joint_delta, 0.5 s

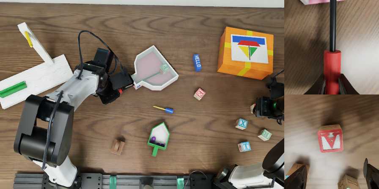R joints -36 96 59 -47 -3 -28, 252 -426 65, 10 -3 -99, -13 -99 1, 63. L joints -15 105 62 -38 11 45, 325 129 32, 9 -21 -97, -88 -48 2, 16. Camera 27 30 892, 33 -1 -95, 1 -100 2

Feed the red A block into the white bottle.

R497491489520471467501 L497501503498494492484
